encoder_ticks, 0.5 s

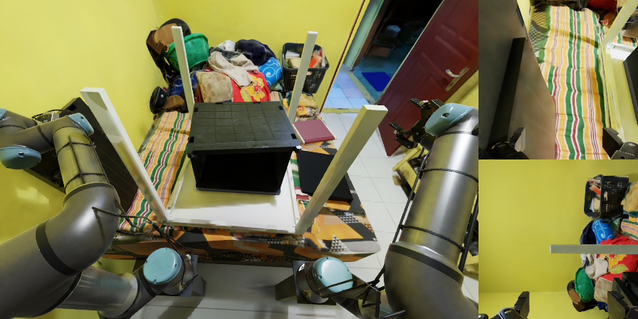R joints -122 -76 -84 -200 220 -269, 410 -474 627, 95 31 1, 1 0 -100, 88. L joints 132 -88 90 -109 -113 -147, 402 716 378, 46 -10 -88, 8 -99 15, 87. Camera -117 41 974, 64 1 -77, 5 -100 2
660,1184,1097,-225,4552,-1016,88,3552,1043,3076,805,768,371,87

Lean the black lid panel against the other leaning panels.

660,1184,1097,-225,4552,-1016,87,3560,1036,3040,849,766,379,88
